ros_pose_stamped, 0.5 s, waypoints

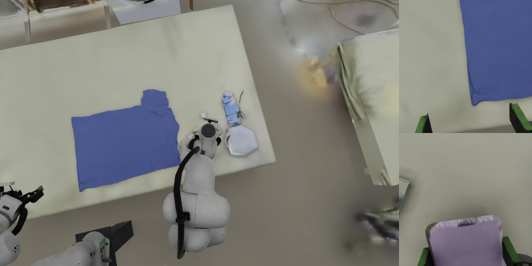R 438 -462 53, -1 0 -100, -37 -93 0, 77. L 354 360 399, 48 0 -88, -1 -100 -1, 88. Camera 257 -378 1449, 17 -4 -98, -22 -98 0
right_pose: {position: {x: 0.4384, y: -0.4621, z: 0.0527}, orientation: {x: 0.982, y: -0.188, z: -0.003, w: 0.001}}
right_gripper: {position: 0.0771}
left_pose: {position: {x: 0.3538, y: 0.3602, z: 0.3992}, orientation: {x: -0.969, y: 0.007, z: -0.245, w: 0.003}}
left_gripper: {position: 0.0876}

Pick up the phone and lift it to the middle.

right_pose: {position: {x: 0.4403, y: -0.4435, z: 0.0629}, orientation: {x: 0.975, y: -0.221, z: -0.004, w: 0.003}}
right_gripper: {position: 0.0626}
left_pose: {position: {x: 0.3606, y: 0.3444, z: 0.3868}, orientation: {x: -0.973, y: -0.040, z: -0.228, w: -0.005}}
